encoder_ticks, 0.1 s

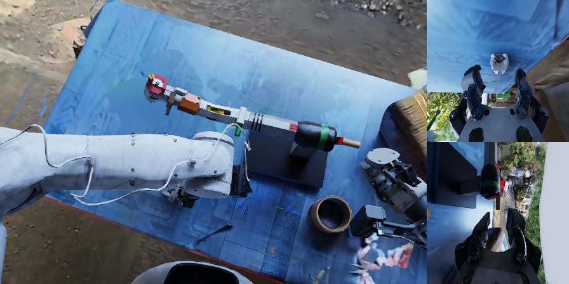R joints 1 2 -17 -109 -91 1 -22, 458 -291 201, 70 65 -28, 39 -2 92, 35. L joints -3 -76 15 -89 9 -10 -85, 364 73 62, -1 23 -97, -100 -7 0, 69. Camera 232 -15 857, 30 5 -95, 17 -98 0
2058,2068,1855,807,1015,2062,1803,35,2014,1186,2216,1032,2148,1932,1078,69

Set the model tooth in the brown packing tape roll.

2058,2068,1855,807,1015,2062,1803,34,2012,1177,2253,1045,2144,1939,1109,70
